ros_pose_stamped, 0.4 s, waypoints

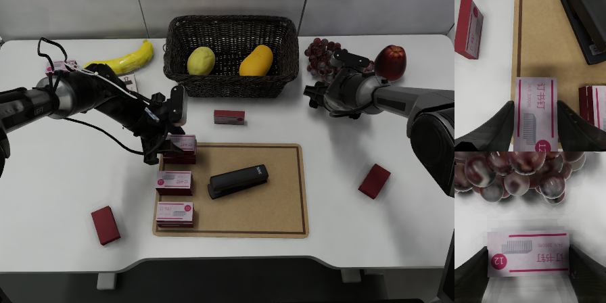R 478 -243 13, 46 -18 -87, -35 -94 1, 68. L 344 103 68, 3 -50 -87, -100 0 -4, 36. Camera 2 -2 699, 45 1 -89, 1 -100 -1
right_pose: {position: {x: 0.4776, y: -0.2432, z: 0.0132}, orientation: {x: 0.951, y: -0.171, z: 0.252, w: 0.048}}
right_gripper: {position: 0.0676}
left_pose: {position: {x: 0.3443, y: 0.1025, z: 0.0677}, orientation: {x: 0.678, y: -0.688, z: 0.193, w: 0.170}}
left_gripper: {position: 0.0360}

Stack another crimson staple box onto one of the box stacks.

right_pose: {position: {x: 0.4737, y: -0.2373, z: 0.0337}, orientation: {x: 0.951, y: -0.170, z: 0.255, w: 0.046}}
right_gripper: {position: 0.0564}
left_pose: {position: {x: 0.3448, y: 0.1024, z: 0.0660}, orientation: {x: 0.676, y: -0.691, z: 0.191, w: 0.170}}
left_gripper: {position: 0.0269}
